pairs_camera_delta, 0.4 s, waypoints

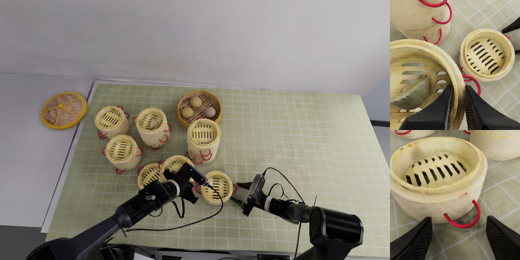R 174 262 887, -76 -14 64, 49 -77 42, 60. L -23 188 757, 36 8 93, 72 60 -33, 14. Camera 926, 1 -46 -89

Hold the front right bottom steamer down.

R: grip=+1 | L: position x=+118 y=+36 z=-4 rotation rx=+2.4 ry=+9.5 rz=+14.1 grip=-14
